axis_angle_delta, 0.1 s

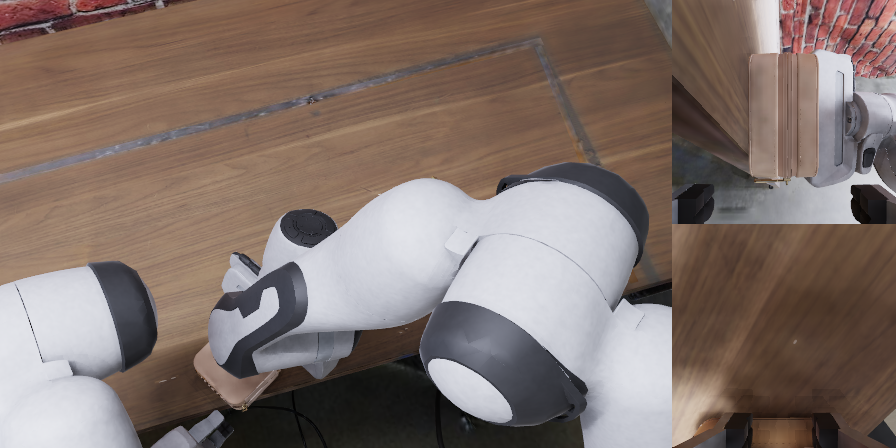R 366 60 24, -16 27 -95, -86 -51 0, 33. L 268 162 24, 47 -88 0, 0 0 100, 78. Camera 56 56 1127, 38 -11 -92, -29 -96 0

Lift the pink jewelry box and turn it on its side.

right position: -0.2 -0.3 0.0; rotation: -0.62 -0.79 -0.02 0.6; gripper: 3.5
left position: 0.0 -0.1 0.1; rotation: -0.77 0.64 -0.06 0.2
